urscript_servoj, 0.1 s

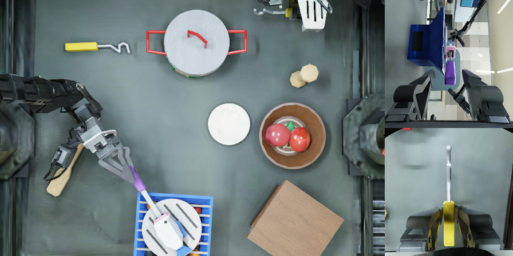R joints -58 9 25 12 51 -64, 293 -243 50, 0 17 -99, 100 1 0, 17. L joints 23 24 54 -101 87 -103, -84 120 107, -84 -55 0, 1 -1 100, 46. Camera -2 -3 844, 3 -1 -100, 0 -100 1
servoj([-1.0083, 0.1511, 0.4402, 0.2039, 0.8906, -1.1225]) # right
rq_move(187) # right
servoj([0.3940, 0.4150, 0.9361, -1.7642, 1.5183, -1.7968]) # left
rq_move(72) # left

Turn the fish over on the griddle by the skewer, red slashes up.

rq_move(255) # right
servoj([0.4015, 0.4072, 0.9277, -1.7558, 1.5146, -1.7998]) # left
rq_move(246) # left
